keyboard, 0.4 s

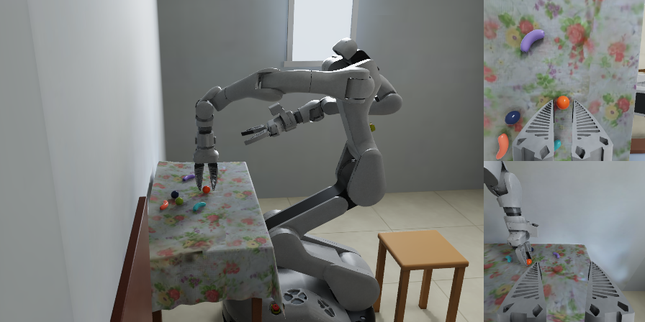R 15 639 2056, -93 36 -10, -11 -1 99, 119. L -147 782 1830, 0 100 0, 100 0 10, 47. Camera 811, 0 34 94, 100 0 0

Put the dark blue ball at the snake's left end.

R> x1 L> a26 r36 s12 i1 e4 j4
